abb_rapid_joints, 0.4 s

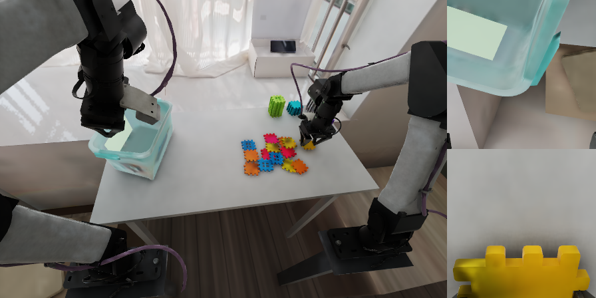R joints 3 116 73 -48 0 1, 352 -293 21, -2 0 -100, 3 -100 0, 43. L joints -16 80 84 -88 -22 71, 246 304 257, 19 33 -92, -98 -3 -21, 61. Camera -92 103 560, 62 -10 -78, -10 -99 5
T_ROB_R: MoveAbsJ [2.7,115.9,72.8,-47.6,-0.1,0.9], vmax, fine, tool0;
T_ROB_R: g_MoveTo 43.4;
T_ROB_L: MoveAbsJ [-15.9,80.2,83.9,-88.3,-21.7,71.2], vmax, fine, tool0;
T_ROB_L: g_MoveTo 61.4;

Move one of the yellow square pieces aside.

T_ROB_R: MoveAbsJ [3.0,116.0,72.0,-46.5,0.2,0.9], vmax, fine, tool0;
T_ROB_R: g_MoveTo 27.6;
T_ROB_L: g_MoveTo 62.4;
